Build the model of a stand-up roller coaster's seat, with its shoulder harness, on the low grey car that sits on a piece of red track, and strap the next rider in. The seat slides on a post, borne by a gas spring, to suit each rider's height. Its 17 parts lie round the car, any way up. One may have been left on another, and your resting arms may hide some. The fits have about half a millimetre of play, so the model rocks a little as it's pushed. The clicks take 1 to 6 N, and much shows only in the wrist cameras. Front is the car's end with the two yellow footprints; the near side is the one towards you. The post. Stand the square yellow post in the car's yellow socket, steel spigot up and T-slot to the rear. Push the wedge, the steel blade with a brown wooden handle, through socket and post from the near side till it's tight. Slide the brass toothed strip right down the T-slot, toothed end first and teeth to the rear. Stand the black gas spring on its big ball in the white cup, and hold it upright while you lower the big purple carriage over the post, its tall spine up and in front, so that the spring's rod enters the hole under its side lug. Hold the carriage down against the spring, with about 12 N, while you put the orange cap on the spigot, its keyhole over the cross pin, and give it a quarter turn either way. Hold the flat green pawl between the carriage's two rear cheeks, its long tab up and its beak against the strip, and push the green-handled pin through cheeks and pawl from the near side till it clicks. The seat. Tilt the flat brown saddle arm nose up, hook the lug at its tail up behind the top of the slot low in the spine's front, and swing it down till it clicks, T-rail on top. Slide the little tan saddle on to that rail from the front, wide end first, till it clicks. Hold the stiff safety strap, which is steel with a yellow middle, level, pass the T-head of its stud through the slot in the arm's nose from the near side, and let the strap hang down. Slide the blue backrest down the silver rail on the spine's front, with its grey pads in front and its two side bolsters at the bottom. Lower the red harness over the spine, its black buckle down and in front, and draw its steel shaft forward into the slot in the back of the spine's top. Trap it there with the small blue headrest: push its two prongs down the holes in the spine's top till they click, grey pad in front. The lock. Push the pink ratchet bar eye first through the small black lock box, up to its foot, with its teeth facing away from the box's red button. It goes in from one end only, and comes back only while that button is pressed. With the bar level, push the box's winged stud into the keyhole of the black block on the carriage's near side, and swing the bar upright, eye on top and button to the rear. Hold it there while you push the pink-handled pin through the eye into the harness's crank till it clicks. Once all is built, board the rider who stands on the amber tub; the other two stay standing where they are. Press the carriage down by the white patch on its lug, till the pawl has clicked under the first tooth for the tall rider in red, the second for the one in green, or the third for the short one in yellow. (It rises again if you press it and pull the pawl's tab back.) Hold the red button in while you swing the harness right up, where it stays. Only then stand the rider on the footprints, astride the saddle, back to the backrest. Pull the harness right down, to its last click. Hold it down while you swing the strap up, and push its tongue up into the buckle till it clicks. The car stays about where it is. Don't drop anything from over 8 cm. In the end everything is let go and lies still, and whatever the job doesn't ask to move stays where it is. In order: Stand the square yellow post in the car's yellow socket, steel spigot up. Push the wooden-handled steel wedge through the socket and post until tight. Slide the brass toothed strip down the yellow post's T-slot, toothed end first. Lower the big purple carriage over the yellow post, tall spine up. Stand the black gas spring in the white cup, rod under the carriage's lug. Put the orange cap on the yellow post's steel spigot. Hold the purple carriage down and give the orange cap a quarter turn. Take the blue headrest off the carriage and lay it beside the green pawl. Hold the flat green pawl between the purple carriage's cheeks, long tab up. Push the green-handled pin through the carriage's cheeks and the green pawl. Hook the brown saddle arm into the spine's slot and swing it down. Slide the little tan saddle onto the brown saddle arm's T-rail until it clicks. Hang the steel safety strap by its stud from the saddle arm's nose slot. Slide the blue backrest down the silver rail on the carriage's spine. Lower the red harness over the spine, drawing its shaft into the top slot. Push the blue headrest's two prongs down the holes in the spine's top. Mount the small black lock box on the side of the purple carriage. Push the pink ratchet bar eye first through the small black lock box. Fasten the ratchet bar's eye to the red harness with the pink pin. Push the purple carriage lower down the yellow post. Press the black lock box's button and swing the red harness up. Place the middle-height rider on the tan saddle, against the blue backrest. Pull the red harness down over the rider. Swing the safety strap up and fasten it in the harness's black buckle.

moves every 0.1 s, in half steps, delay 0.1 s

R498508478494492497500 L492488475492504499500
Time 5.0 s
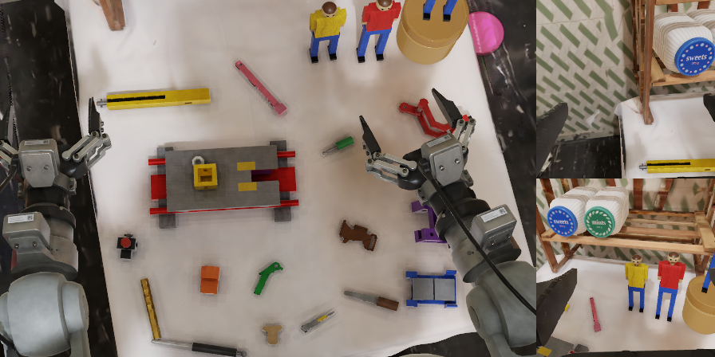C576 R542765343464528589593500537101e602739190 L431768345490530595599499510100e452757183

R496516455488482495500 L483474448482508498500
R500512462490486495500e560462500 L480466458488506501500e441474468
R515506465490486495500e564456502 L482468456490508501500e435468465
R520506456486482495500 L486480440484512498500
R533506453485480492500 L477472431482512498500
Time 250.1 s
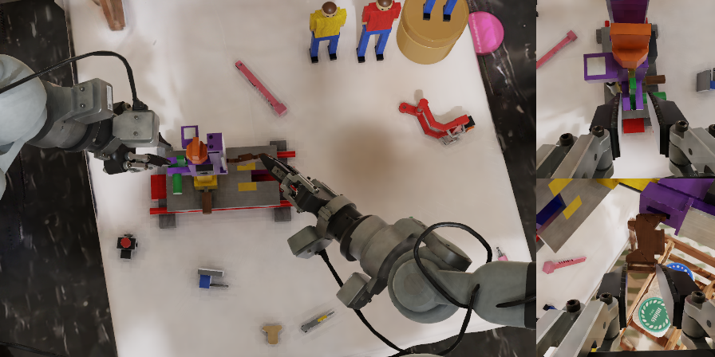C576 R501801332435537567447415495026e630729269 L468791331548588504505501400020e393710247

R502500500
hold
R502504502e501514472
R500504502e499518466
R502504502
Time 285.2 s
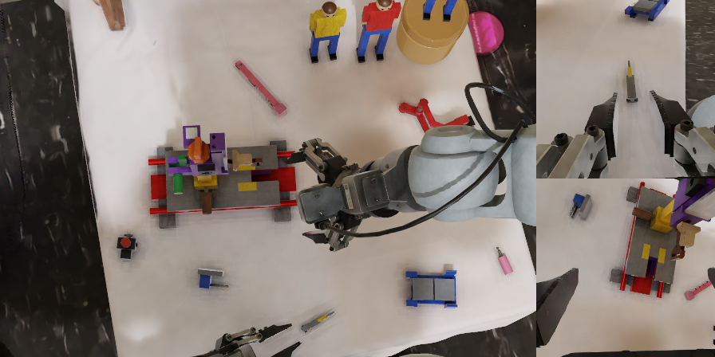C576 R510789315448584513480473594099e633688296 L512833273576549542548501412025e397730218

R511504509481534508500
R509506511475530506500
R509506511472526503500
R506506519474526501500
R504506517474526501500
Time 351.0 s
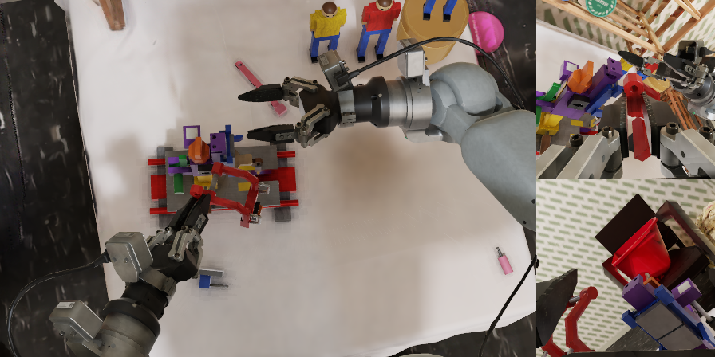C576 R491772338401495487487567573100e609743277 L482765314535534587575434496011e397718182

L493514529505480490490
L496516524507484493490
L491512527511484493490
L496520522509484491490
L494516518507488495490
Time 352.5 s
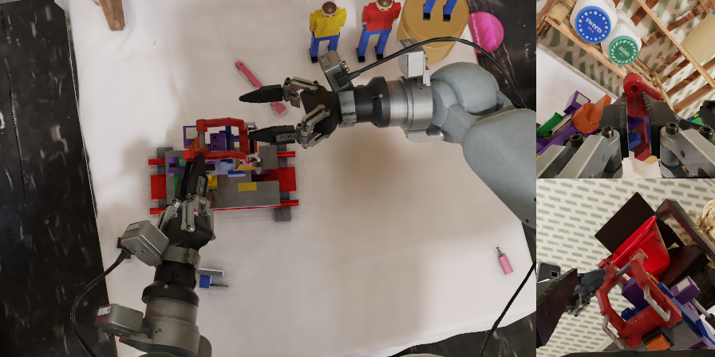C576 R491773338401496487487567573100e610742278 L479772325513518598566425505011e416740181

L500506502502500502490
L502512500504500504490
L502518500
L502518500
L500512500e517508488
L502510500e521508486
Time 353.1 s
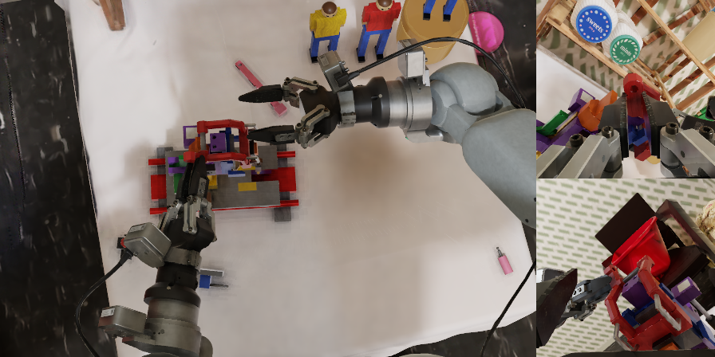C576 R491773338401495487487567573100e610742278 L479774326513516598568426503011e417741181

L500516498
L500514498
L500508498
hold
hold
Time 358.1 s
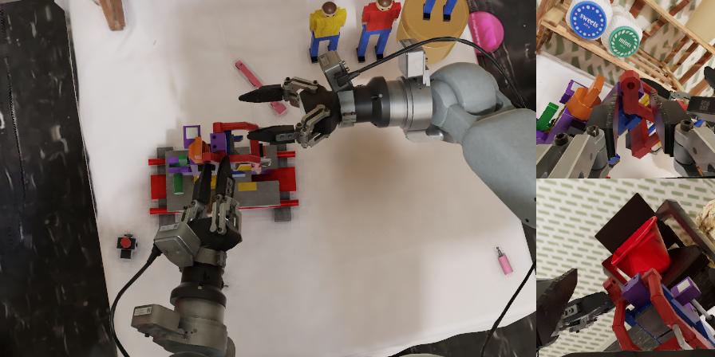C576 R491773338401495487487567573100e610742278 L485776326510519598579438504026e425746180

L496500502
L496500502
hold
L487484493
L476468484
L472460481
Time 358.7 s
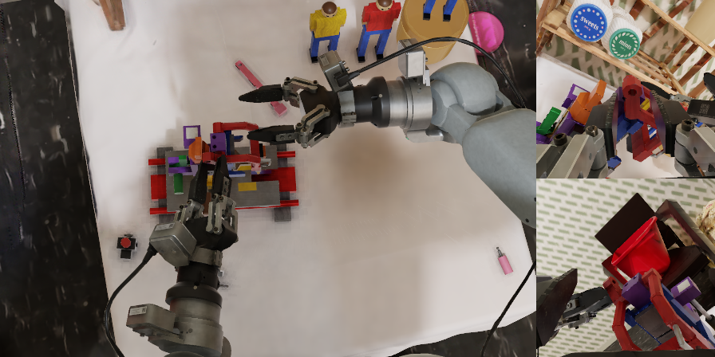C576 R491773338401495487487567573100e610742278 L482773325510519598579439504026e423744179

L474464481
L485478488
L495494493
hold
hold
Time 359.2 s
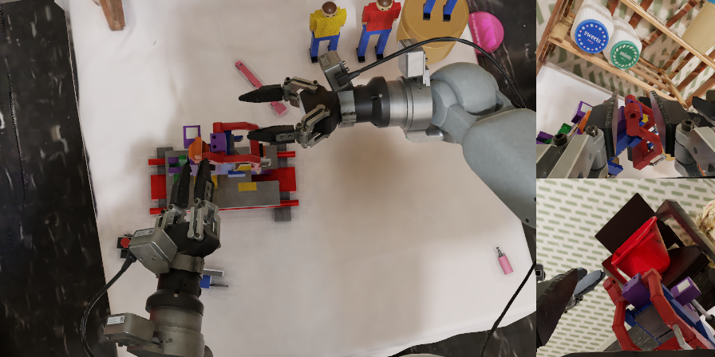C576 R491773338401495487487567573100e610742278 L479769322510519598579438504026e417738177

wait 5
L497504488501510506500
L492508475503520512500
L483520468504526519500
L481528468506530523500
L477540470504532524507
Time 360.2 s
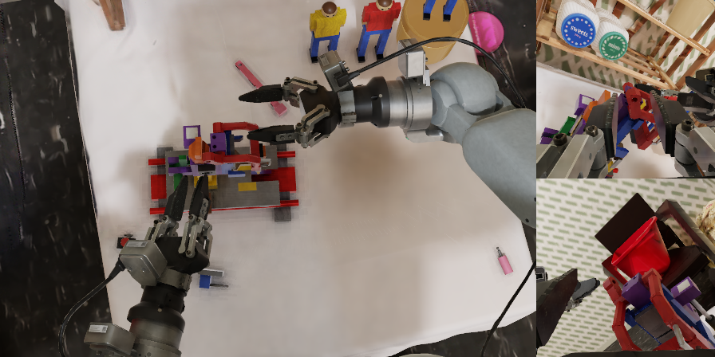C576 R491773338401495487487567573100e610742278 L478771316526517595584448487026e408730177

L475544471504532522507
L474542475506530523507
L474544479506530523500
L476544480506532523500
L474546481506530525500
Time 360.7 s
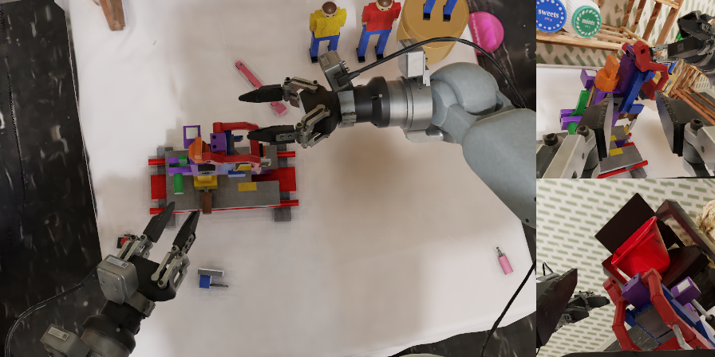C576 R491773338401495487487567573100e610742278 L474781309549520585584465459034e397719181

L476548482506530525505
L480548482506532523505
L477550484504532522506
L477550486504530522500
L479548486506530523505
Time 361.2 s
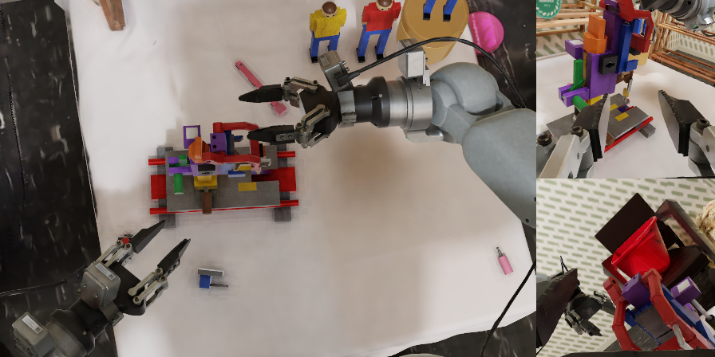C576 R491773338401495487487567573100e610742278 L470792304567527569574483435040e393716186

L481550486506530523500
L483548488506530523500
L483548490506530523500
L485548490506532521500
L487548491506532521500
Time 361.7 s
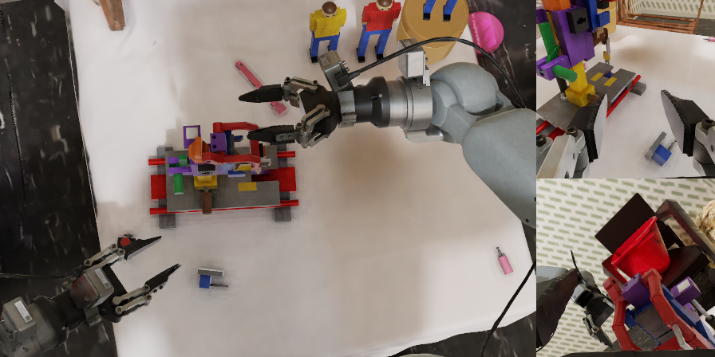C576 R491773338401495487487567573100e610742278 L468804298578539549553499415044e393719193

L488548495506530521500
L493546493506530521500
L497548494506530521500
L496548496506532521500
L500548498506532521500
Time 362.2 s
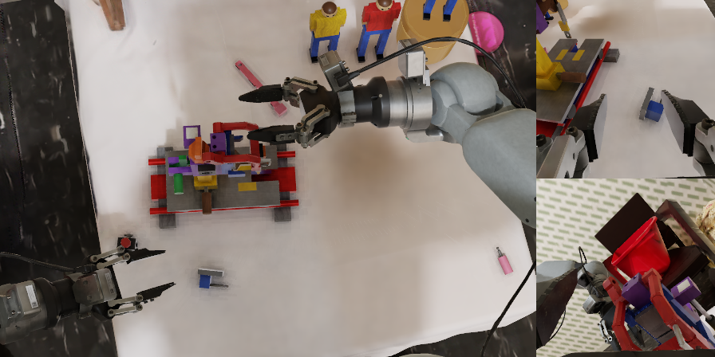C576 R491773338401495487487567573100e610742278 L467817294581552527526511404044e394725201

L502544500506530521500
L504526502505518513500
L506522503505514511500
L506526499503516512500
L510522501503516510500
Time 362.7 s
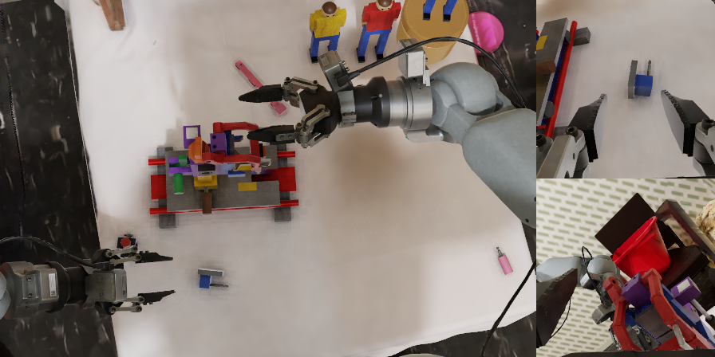C576 R491773338401495487487567573100e610742278 L467824294578561516507517402044e396728208

L508518505503514508500
L502512502502508504500
L504510502502506504500
L504514500501508506500
L508514503501510506500
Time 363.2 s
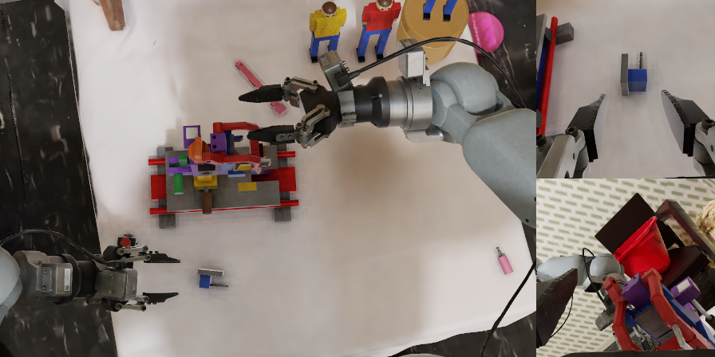C576 R491773338401495487487567573100e610742278 L469828293575565510497518402044e398731212

L508514503501510506500
L504510502502508504500
L502504502
L498502504
hold
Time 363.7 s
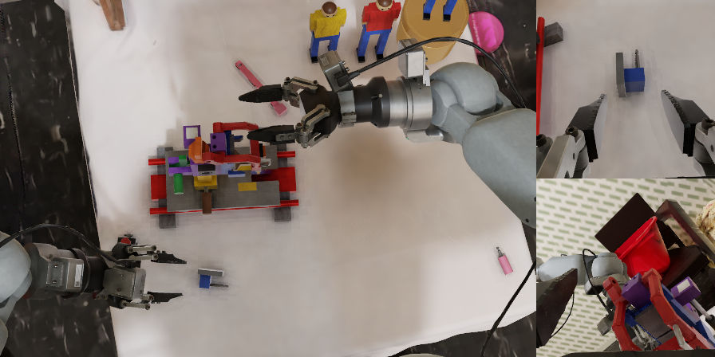C576 R491773338401495487487567573100e610742278 L470830293574568506490519402044e399732215

hold
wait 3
L516516502500500502500
L534530503500498504500
L540530502
L532526499
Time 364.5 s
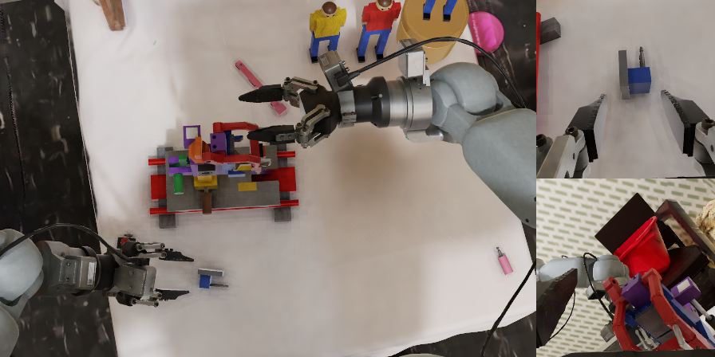C576 R491773338401495487487567573100e610742278 L475834295572569506490519402044e401734217

L518522500
L514516499
L506510499498500502460
L502506498498500502460
L498502498500500500467
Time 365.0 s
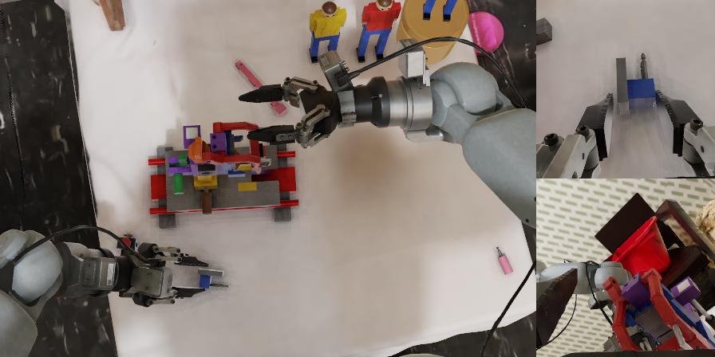C576 R491773338401495487487567573100e610742278 L478838295572569505490519402027e403737218

L498500500500498500474
L498502500500498500474
L498502498500500500474
L500480498
L500458500
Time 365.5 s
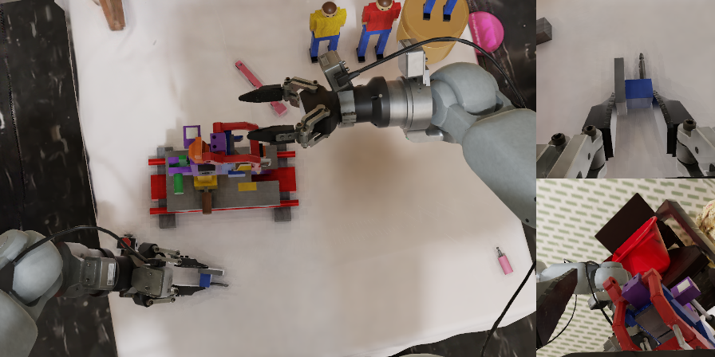C576 R491773338401495487487567573100e610742278 L478837294572570506490518402027e403736217

L502444502
L506444503
L504466502
L504486502
L504496502
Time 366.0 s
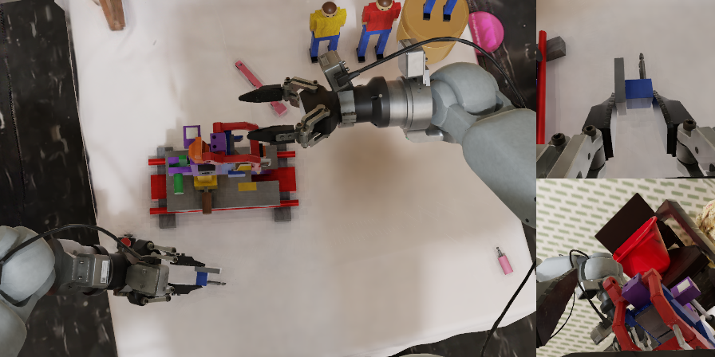C576 R491773338401495487487567573100e610742278 L477828294572569506490518402028e399733215

L504496502
L504496502
L502496502
L502496502
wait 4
R522502504 L505480507507506509490
R546504507 L511460511515512516490
R567506511 L518438518520516518490
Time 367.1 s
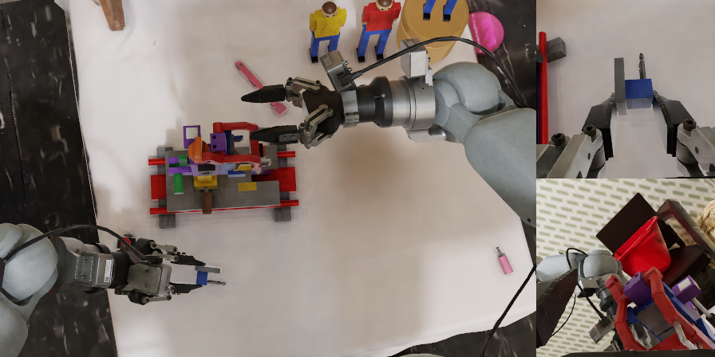C576 R495773339401495487487567573100e612741278 L478825295568573506485522404027e398731216

R573506511 L520436518520518520490
R553506509 L517452512515514516490
R545506509 L519450514517514516490
R548502507 L517444516520518522490
R535504508 L526426521524522524490
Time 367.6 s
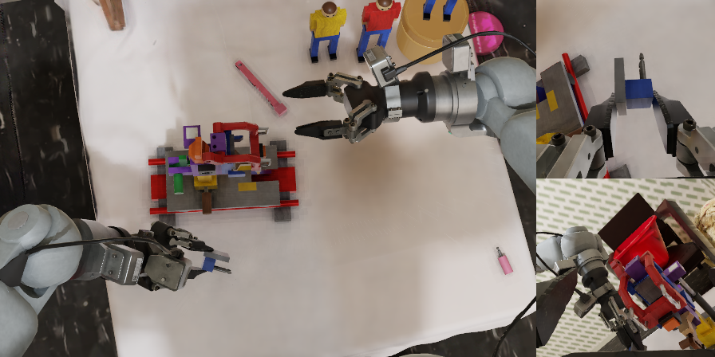C576 R509773340401495487487567573100e616738277 L481812299555583510468532411028e395727218

R514502503 L528424523524522524490
L530428521524522524490
L530428523526522525490
Re505490509 L530428523524522522490
Re507488509 L530428523524522522490
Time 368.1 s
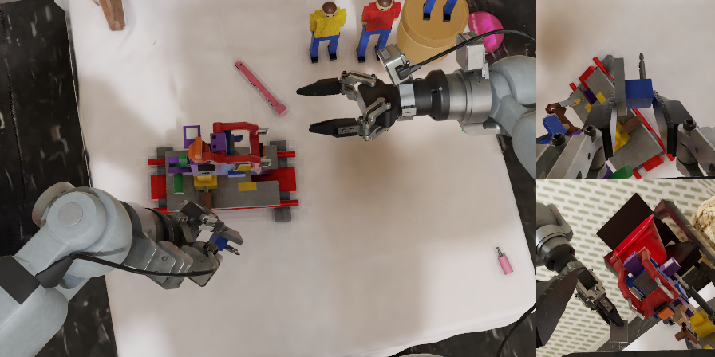C576 R511773341401495488487567573100e617737277 L486795305537591519444538426028e395724228

L527430527524520524490
L530430525524520524490e506474577
L529430527524522524490e505462587
L524432526526524527490
L525434529524522524490
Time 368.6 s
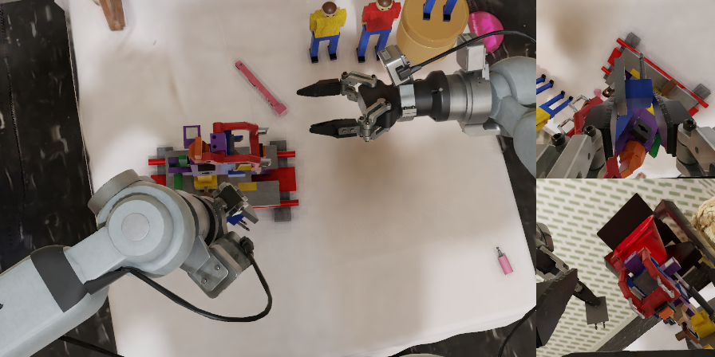C576 R511774341401495487487567573100e618736278 L492778312520592533424536446028e398719246

L525434529524520524490e519448590
L523434534524520524490e519430596
Re505488511 L516434538523522528490
Re505488511 L514436544524522526490
L514440546526522527490e520396578
